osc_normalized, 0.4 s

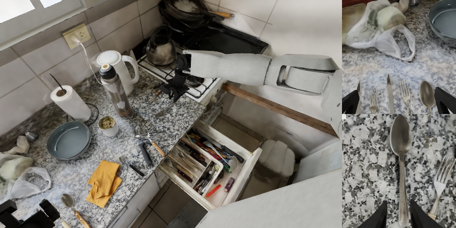R 566 -367 59, -1 36 -93, 100 0 -1, 27. L 490 300 157, 79 9 -60, 1 -99 -14, 89. Base. Head -43 58. Camera 184 0 745, 40 -36 -84, -68 -73 0

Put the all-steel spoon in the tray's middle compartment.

[0.029, -0.002, 0.001, 0.003, -0.002, 0.008, 0.38, 0.000, 0.000, 0.000, 0.000, 0.000, 0.000, -0.97, 0.000, 0.000, 0.000, 0.000, 0.000]
